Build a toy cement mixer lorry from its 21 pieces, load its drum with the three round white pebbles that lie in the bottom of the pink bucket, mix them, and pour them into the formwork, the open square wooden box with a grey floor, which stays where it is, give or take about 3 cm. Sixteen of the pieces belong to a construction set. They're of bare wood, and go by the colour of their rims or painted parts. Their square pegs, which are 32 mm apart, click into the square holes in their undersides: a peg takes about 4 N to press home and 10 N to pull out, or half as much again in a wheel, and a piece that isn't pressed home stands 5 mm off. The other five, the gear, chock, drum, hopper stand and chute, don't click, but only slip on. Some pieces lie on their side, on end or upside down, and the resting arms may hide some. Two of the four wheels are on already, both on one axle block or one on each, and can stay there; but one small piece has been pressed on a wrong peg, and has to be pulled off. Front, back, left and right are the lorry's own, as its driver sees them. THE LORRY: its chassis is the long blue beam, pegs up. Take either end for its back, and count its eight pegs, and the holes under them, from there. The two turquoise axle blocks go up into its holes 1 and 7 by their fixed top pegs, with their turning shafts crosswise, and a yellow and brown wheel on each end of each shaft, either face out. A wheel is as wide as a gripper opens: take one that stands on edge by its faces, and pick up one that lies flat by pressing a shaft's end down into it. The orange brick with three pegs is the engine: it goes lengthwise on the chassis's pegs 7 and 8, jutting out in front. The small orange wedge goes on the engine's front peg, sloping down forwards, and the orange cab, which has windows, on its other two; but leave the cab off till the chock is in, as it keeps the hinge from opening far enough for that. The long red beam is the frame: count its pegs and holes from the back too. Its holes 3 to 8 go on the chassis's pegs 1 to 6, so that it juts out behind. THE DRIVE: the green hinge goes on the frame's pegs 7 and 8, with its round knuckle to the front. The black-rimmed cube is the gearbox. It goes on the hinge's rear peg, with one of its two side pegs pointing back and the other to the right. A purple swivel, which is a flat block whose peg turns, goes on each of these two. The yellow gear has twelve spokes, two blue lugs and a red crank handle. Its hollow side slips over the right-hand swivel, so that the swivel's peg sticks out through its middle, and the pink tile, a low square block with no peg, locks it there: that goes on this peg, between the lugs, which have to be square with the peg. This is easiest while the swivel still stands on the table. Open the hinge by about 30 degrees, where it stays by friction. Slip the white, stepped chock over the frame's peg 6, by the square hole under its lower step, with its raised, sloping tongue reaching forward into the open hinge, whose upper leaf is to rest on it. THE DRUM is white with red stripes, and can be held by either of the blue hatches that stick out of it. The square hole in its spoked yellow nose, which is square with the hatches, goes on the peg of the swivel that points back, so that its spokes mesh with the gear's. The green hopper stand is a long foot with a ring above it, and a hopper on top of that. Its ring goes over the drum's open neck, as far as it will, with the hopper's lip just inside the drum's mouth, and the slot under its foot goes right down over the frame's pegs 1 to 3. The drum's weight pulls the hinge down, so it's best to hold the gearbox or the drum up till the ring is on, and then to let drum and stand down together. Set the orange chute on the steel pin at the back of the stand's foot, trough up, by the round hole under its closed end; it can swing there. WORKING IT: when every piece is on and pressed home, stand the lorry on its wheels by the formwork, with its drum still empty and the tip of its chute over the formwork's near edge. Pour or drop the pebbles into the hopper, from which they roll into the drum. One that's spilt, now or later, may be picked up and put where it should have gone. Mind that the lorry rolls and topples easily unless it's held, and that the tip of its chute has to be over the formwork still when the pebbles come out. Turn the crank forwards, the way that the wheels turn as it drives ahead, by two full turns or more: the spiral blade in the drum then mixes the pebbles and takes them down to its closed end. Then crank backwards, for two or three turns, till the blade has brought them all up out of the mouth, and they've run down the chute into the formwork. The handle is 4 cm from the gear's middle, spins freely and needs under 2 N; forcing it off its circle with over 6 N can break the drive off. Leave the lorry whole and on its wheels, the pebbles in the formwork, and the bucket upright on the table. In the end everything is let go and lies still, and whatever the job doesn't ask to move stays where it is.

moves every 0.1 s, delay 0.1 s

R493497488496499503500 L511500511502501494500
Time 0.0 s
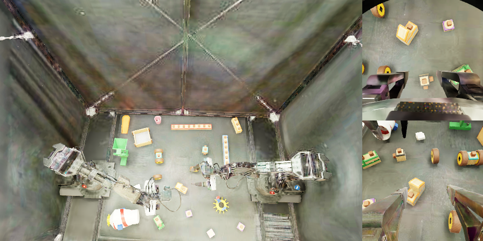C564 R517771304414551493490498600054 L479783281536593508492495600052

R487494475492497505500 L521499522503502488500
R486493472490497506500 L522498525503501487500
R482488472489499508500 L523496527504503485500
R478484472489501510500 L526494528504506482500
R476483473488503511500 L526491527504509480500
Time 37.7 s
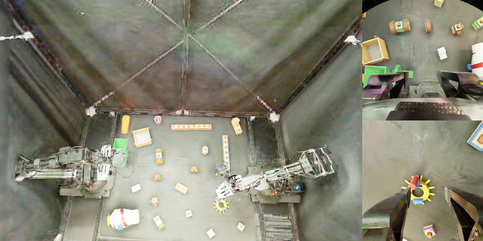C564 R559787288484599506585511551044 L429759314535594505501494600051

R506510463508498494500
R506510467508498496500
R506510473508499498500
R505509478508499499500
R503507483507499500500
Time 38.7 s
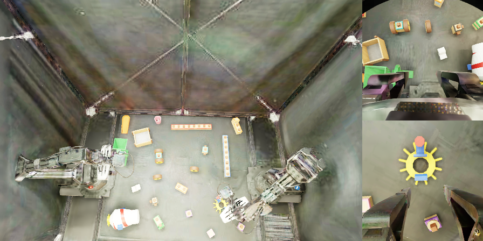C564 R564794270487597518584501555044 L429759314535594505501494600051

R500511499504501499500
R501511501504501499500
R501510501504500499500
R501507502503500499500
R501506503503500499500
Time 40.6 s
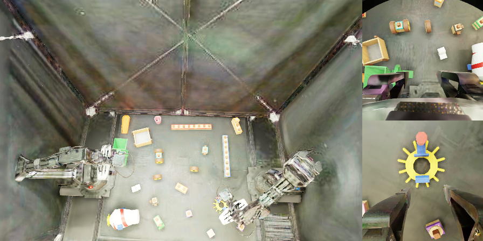C564 R564798270488597522584498554044 L429759314535594505501494600051

R497502499
R494506499500502500500
R493509500
R495510502
R496509503
R498509504
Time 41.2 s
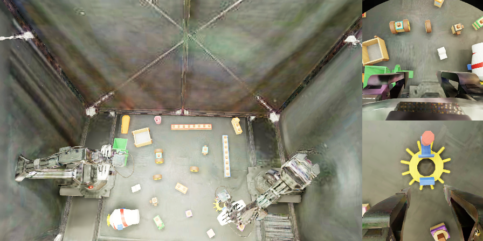C564 R562801269488597522585498553044 L429759314535594505501494600051

R500509505
R501511506
R502512507
R503509507
R504506506
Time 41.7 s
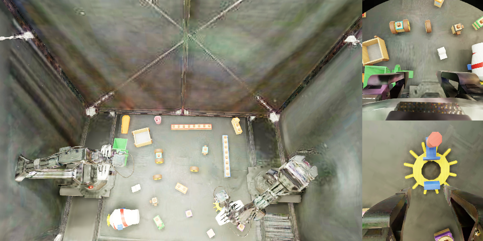C564 R561804269487597522585499553044 L429759314535594505501494600051

R504504506
R504503506
R504503505
R504503506
R503502504
R502501503
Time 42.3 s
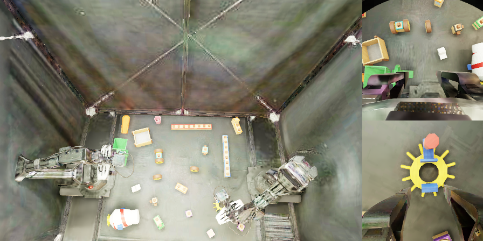C564 R562805270488597522585498553044 L429759314535594505501494600051

R501501501
hold
hold
hold
R500500500501500500460
R500499500500500500460
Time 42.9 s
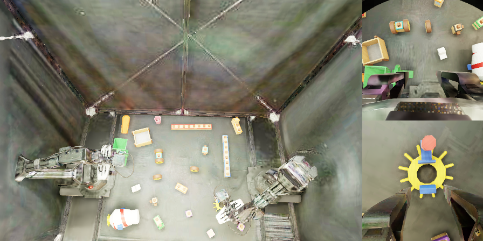C564 R562805271488597523585498553031 L429759314535594505501494600051

R501499499500500500470
R501500499500500500481
R500500499500500500481
R500500500500500500481
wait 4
R501486497
R503472493500498500490
R509468481499493501490
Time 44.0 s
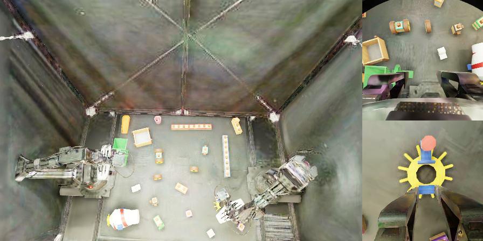C564 R563804271490597524585496552020 L429759314535594505501494600051

R515474469498488502490
R514482471498489502490
R516487471498489502490
R520489470498488501490
R524490465498486501490
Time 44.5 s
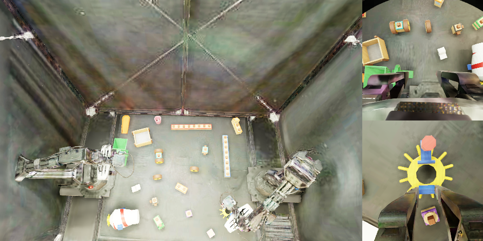C564 R571796261486597522576496565020 L429759314535594505501494600051

R517491474498490502490
R517493478498491502490
R517493480498491502490
R518493479499490501490
R516494482499492501490
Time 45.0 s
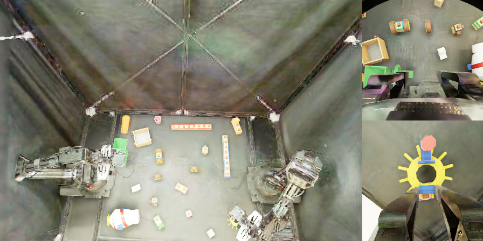C564 R579795253482597519566497575020 L429759314535594505501494600051

R513494485498494501490
R507494488498496501490
R505497490498497501490
R504499491498497501490
R505500491499496501490
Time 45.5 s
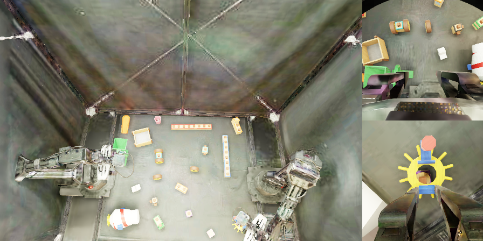C564 R584795249481597518561497579020 L429759314535594505501494600051

R506502492499496501490
R506504494500497501490
R506505495500497501490
R505504497501497500490
R503503499
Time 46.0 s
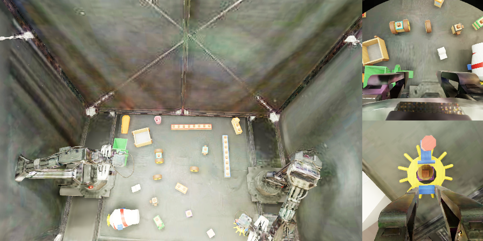C564 R586796246479597515558499582020 L429759314535594505501494600051

R501502500
hold
hold
hold
hold
hold
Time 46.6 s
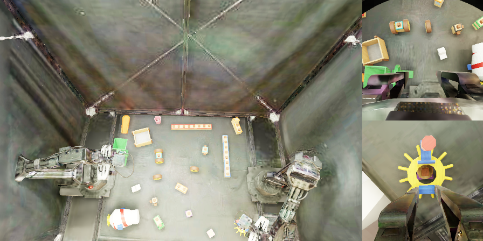C564 R587796246479597516557499582020 L429759314535594505501494600051

hold
R501503500
R501505500501499501490
R501506500
R500506500
R500506499501500500490
R500506499
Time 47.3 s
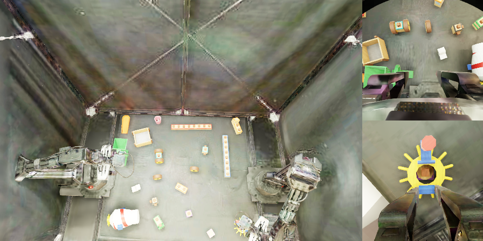C564 R587799246478596517555498584020 L429759314535594505501494600051

R500506499501501501490
R500506499
R501504500
hold
hold
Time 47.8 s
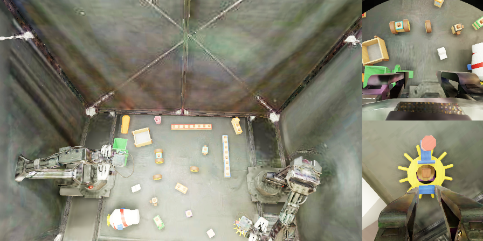C564 R587801246478596518555497584020 L429759314535594505501494600051

hold
hold
R499499501
R498499501
R498500501
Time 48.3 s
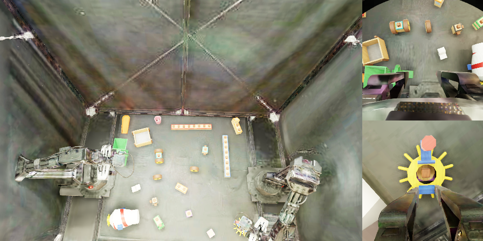C564 R587801246478596518555497584020 L429759314535594505501494600051

R499501501
R499502501
R500503501
R500503501
R500504501
R500503501
hold
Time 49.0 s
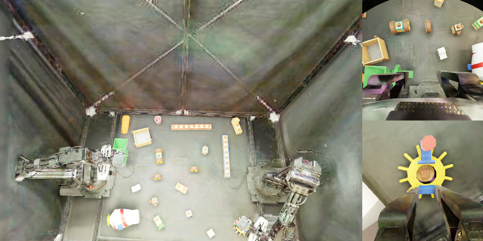C564 R588802246478596518555497583020 L429759314535594505501494600051

hold
hold
R497500499497500495490
R495499498494500489490
R495500500494501490490
R497500500495502494490
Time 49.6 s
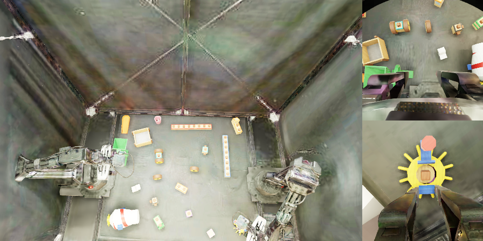C564 R587803247487598515555494584020 L429759314535594505501494600051

R500498497496501498490
R502498496
R502497496499500501490
R501497497500500502490
R501498497502500504490
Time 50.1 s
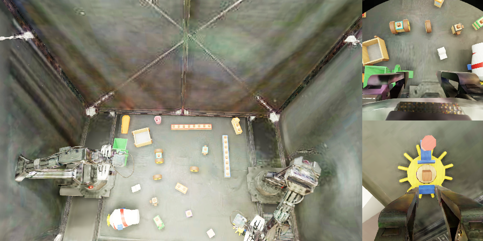C564 R587804246488598513555496583020 L429759314535594505501494600051

R501499497503499506490
R500501497504499507490
R499500496504499507490
R499500496502499505490
R498498496
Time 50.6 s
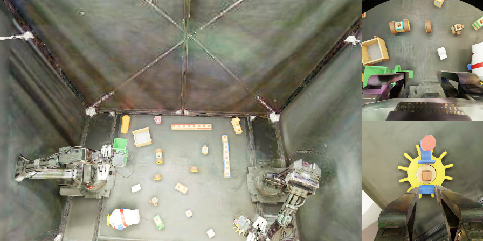C564 R588805247480596519555495583020 L429759314535594505501494600051

R498498496
R499498496
R499497496
R499498497
R499498496
R499498497
R500498498
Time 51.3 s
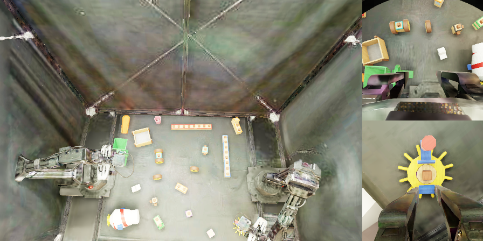C564 R588804246478596519555496584020 L429759314535594505501494600051

R500499498
hold
hold
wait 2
R500499499500501499518
R501499499500501499518
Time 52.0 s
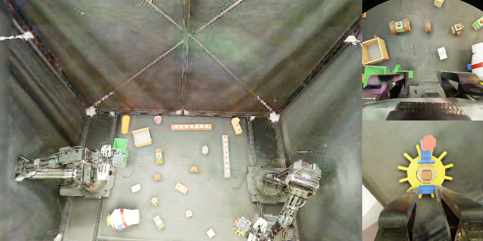C564 R587804245478596519555496583022 L429759314535594505501494600051

R501500500501500499514
hold
R502489499500499500500
R504479497500498500500
R502471495500493499500
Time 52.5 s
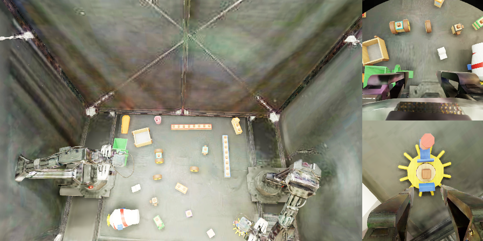C564 R588801245478596520555495583035 L429759314535594505501494600051

R500470495501489497500
R497478497502484496500
R495486498503482495500
R493493498503481495500
R492495498503481495500
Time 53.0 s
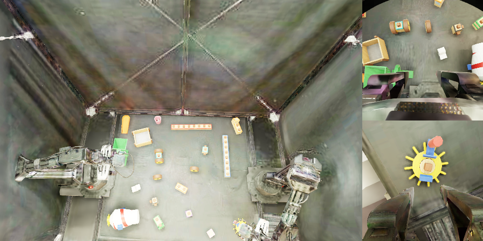C564 R588794243480596519530488594035 L429759314535594505501494600051

R492497498503481495500
R492499498503481495500
R492500498504481495505
R492500498504481495505
R492500498503481495500
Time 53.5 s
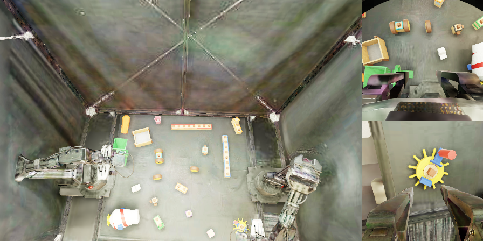C564 R585793243482597518497481598039 L429759314535594505501494600051

R492500499503481494500
R491500498503480494500
R491499498502480495500
R491500498502481495500
R491500498502481495500
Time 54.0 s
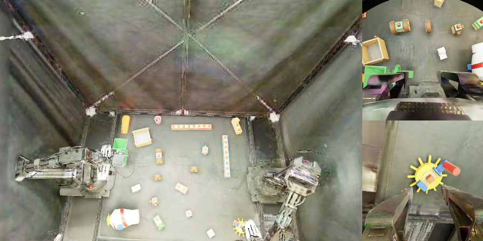C564 R582793242485597518463478590039 L429759314535594505501494600051

R491500498502480495505
R491499498502480495505
R491499498502481495500
R491500498501481495500
R491500498501480495500
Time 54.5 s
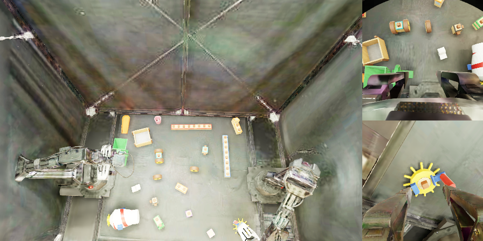C564 R579792242488598517434479572043 L429759314535594505501494600051

R490500498501480495500
R490499498501480496500
R490499498501481496500
R490499498501481495500
R489499498501480495500
